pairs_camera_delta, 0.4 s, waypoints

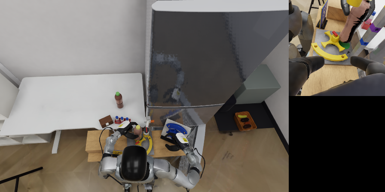R 165 335 1177, -85 17 50, -2 -95 30, 48, tips -18 91 192, -20 152 199, -18 100 111, -38 101 108, -57 105 101. L -53 273 1223, 88 32 34, 10 -84 54, 63, tips 10 83 196, 11 161 200, 12 102 112, 31 108 109, 50 113 101. Camera 1278, 2 -53 -85

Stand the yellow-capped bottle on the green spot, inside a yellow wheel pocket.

R: position x=+0 y=+0 z=+0 rotation rx=-0.1 ry=-0.1 rz=-0.2 grip=+5 thumb thumb_x=+0 thumb_y=+1 thumb_z=+0 index index_x=+0 index_y=-1 index_z=+0 middle middle_x=+0 middle_y=+0 middle_z=+0 little little_x=+0 little_y=+0 little_z=+0 | L: position x=+8 y=+0 z=+1 rotation rx=+2.4 ry=+1.4 rz=+0.2 grip=-46 thumb thumb_x=+0 thumb_y=-1 thumb_z=+0 index index_x=+0 index_y=+0 index_z=+0 little little_x=+0 little_y=+0 little_z=+0
